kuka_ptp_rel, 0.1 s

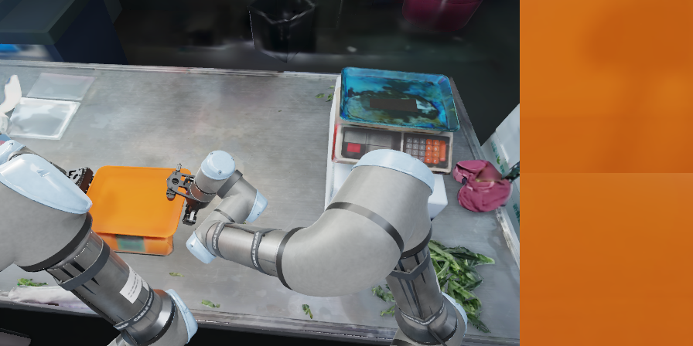R joints -34 -122 -102 -22 104 -28, 453 236 67, 2 46 -89, 100 -6 -1, 49. L joints -42 -110 -107 -73 74 143, 467 510 68, -3 -42 -91, -100 6 0, 48. Camera 2 -32 956, 56 4 -83, 3 -100 -3

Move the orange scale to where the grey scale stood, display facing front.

R: PTP_REL {A1 0.19, A2 -0.60, A3 0.94, A4 -0.29, A5 -0.08, A6 0.18}
R: GRIP(48.7)
L: PTP_REL {A1 0.33, A2 -0.53, A3 0.75, A4 -0.31, A5 0.12, A6 0.32}
L: GRIP(48.7)
